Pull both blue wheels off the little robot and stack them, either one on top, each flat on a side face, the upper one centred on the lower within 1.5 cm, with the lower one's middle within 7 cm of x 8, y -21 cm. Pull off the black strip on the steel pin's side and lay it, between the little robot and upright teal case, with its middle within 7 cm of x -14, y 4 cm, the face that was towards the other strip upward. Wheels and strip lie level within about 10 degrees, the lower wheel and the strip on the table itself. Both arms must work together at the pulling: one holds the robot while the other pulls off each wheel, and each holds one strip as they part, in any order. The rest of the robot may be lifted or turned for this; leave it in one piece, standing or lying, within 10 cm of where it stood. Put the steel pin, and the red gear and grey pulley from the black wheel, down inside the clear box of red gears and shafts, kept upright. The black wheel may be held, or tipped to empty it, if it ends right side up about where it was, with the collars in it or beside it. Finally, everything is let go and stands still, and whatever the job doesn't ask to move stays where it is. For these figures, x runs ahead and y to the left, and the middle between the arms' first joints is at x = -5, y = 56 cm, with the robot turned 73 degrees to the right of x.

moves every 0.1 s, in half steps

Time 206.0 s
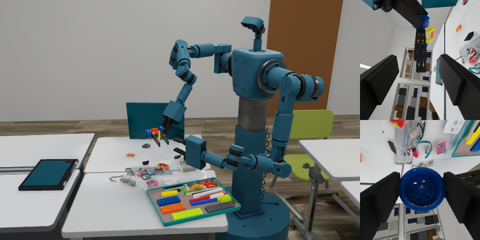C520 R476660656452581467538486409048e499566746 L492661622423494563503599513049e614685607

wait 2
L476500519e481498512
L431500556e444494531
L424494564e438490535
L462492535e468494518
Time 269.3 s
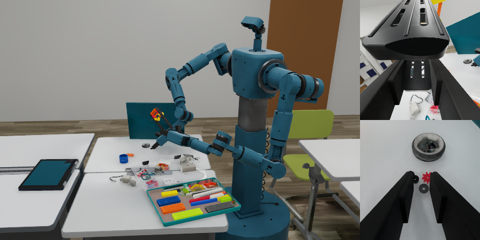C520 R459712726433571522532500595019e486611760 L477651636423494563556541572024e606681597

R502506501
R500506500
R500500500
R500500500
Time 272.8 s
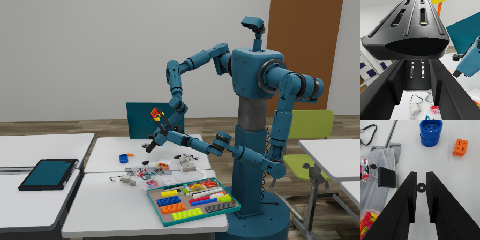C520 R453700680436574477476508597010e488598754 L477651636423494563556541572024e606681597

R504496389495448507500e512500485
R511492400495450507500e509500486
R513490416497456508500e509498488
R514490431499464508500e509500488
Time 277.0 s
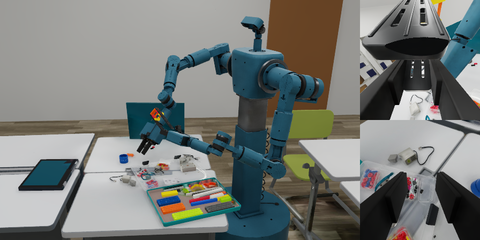C520 R447689656448568448435508575033e489590754 L477651636423494563556541572024e606681597

hold
R495504507499506497500e499502502
R481512529497522490500e497504503
R464522559495544483500e495504507
R456530586494562476500e495506509
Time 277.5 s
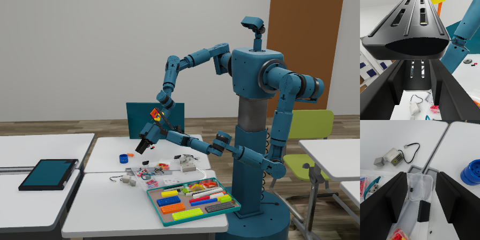C520 R442692665444572459455515588033e488591755 L477651636423494563556541572024e606681597

R460538611494576470500e491508512
R470544631493590468500e490510516
R490546641493596468500e490512516
R512546645496600469500e490510516
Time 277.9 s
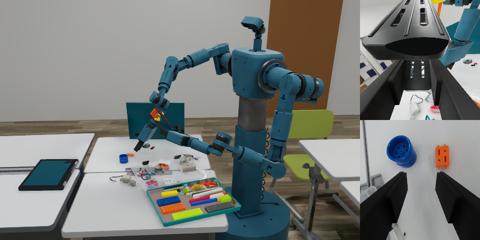C520 R438702694448585495528522593033e486593758 L477651636423494563556541572024e606681597

R533540639498600470500e490512516
R553532623500596470500e489510517
R564520604503588474500e492510516
R570512583506576479500e493508514
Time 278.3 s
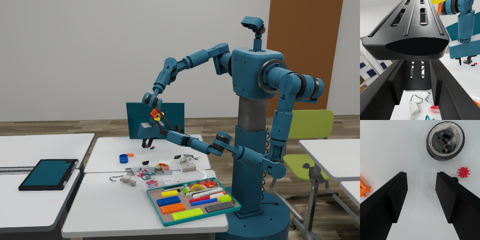C520 R450708720475593526585509551033e484595761 L477651636423494563556541572024e606681597

R561504560506562483500e494508511
R549500541505546485500e495506509
R529500521503526491500e498502506
R510500508501508498500e499500504
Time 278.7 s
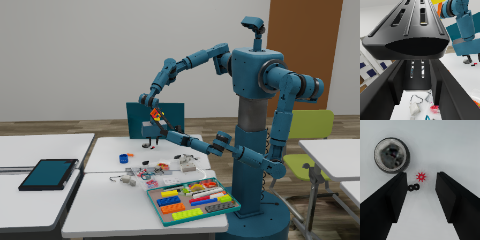C520 R459708727492594533597499525033e483596762 L477651636423494563556541572024e606681597

hold
hold
hold
hold
R496508505500494500495
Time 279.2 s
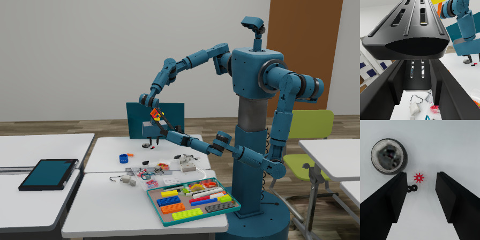C520 R459708728492594533597499525032e483596763 L477651636423494563556541572024e606681597

R493514508500488500495
R494514511500488500494
R493516512500488500494
R495514509500492500500
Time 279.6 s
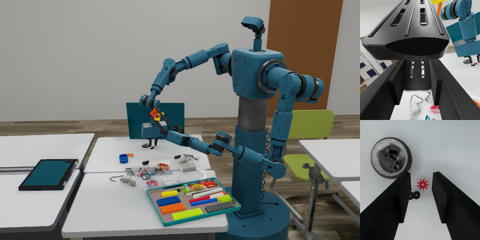C520 R457711730489594532594500533025e482597764 L477651636423494563556541572024e606681597

R499514502
R500510500
R500504500
R502504501500500500495
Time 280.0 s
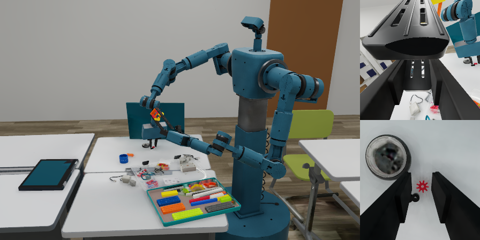C520 R457712730489594532594500533022e482598764 L477651636423494563556541572024e606681597

R500502500500500500495
R497504503500500500494
R502500501500500500494
R502500501500500500494
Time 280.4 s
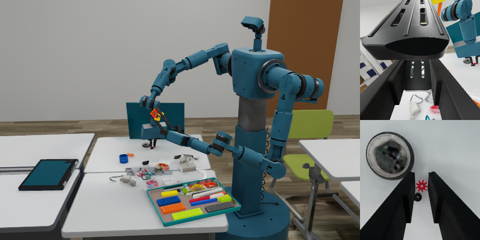C520 R457712729488594532594500534014e482598764 L477651636423494563556541572024e606681597

R501502503501500498494
R499502502500500500495
R500500500500500500495
R501500503502500501495
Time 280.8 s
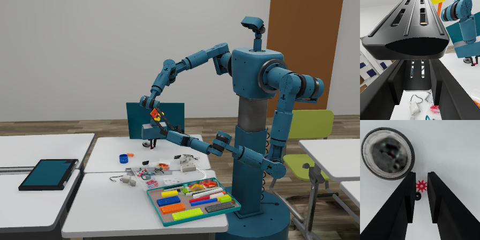C520 R457712729489594532594500534013e482598765 L477651636423494563556541572024e606681597

R501494503500500500507
R502488501
R498462495
R497440486
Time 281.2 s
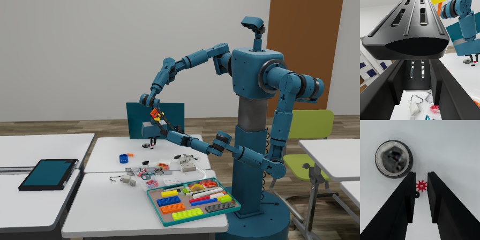C520 R457707729489594533594499534013e482595765 L477651636423494563556541572024e606681597

R493420466
R494404451
R498444465
R498486489
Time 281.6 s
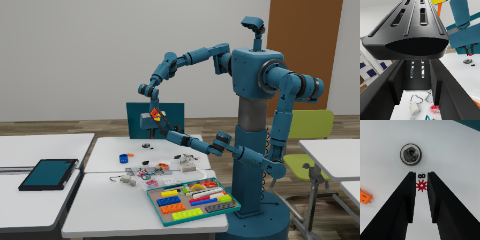C520 R457693722489594532594500534013e484587762 L477651636423494563556541572024e606681597

hold
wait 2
R497502497501496503500e501502496
R486506493500486506500e502504494
R475512482499474508500e505504493
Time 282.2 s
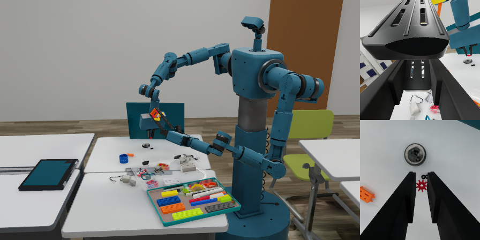C520 R454694722484594531591502541013e484588761 L477651636423494563556541572024e606681597

R461516471500462513500e506510489
R456516457500450517500e507512488
R453516441501440520507e507514486
R456514427501434522500e510514484
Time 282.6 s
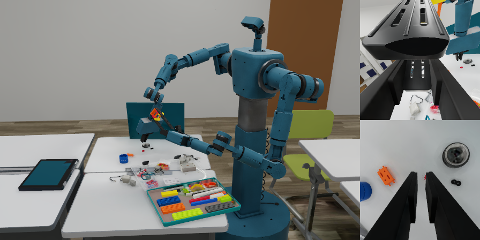C520 R443698711460590520566514574009e485590759 L477651636423494563556541572024e606681597

R467512409501426522507e510514484
R500500500500500500500
R500500500500500500507
R486502469500474506500
